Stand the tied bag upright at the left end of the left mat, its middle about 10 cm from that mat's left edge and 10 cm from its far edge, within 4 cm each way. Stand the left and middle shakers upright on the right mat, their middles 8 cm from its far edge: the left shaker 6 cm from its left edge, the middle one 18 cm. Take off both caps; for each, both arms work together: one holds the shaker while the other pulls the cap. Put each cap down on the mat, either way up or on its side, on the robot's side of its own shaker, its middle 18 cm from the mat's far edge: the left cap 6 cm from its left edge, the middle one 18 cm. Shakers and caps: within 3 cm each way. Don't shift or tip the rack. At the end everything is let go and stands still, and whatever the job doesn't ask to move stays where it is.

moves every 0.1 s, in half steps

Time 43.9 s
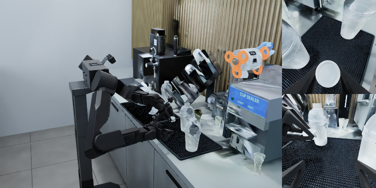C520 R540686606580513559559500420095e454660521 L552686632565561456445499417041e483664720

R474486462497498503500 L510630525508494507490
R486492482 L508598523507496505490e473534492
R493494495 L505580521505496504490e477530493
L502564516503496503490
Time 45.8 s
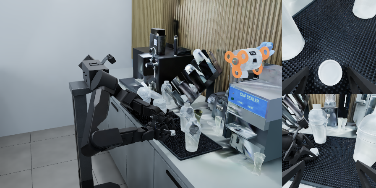C520 R537684602579514559560500420095e452654517 L553708636565565460447501415071e477671718

L478458513
L465422519
L457394522495504496500
L453372540494500493500
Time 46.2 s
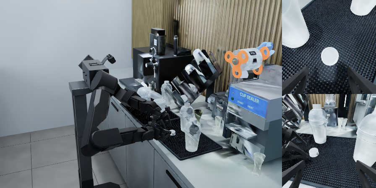C520 R537684602579514559560500420095e452654517 L545699641562568462448499414071e475670725

L455358560495494490500
L457366582495490490500
L458380591495486492500e466480571
L460388603497482490500e462480569
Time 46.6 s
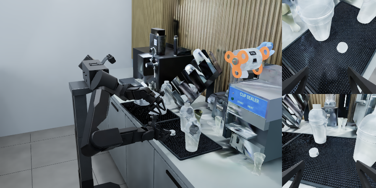C520 R537684602579514559560500420095e452654517 L537679659567567470459500409071e470666738

L459392600495482492500
L458402604498482493500
L465398613499480491500
L465406617499480491500
